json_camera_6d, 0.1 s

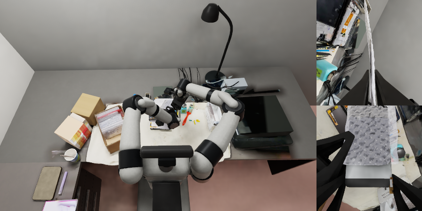R 131 -4 1155, -6 47 88, 51 -74 43, 72. L 65 18 1189, -21 -54 81, -48 -67 -57, 10. Camera 1226, -1 -52 -85
{"right": {"position": [0.131, -0.004, 1.155], "rotation": [-0.855, -0.480, 0.196, 0.514, -0.740, 0.433], "gripper": 0.072}, "left": {"position": [0.065, 0.018, 1.189], "rotation": [-0.854, 0.506, 0.120, -0.476, -0.669, -0.571], "gripper": 0.010}}

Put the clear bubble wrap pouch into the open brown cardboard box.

{"right": {"position": [0.131, -0.004, 1.155], "rotation": [-0.854, -0.481, 0.196, 0.516, -0.740, 0.431], "gripper": 0.037}, "left": {"position": [0.064, 0.018, 1.190], "rotation": [-0.856, 0.505, 0.116, -0.473, -0.670, -0.572], "gripper": 0.000}}
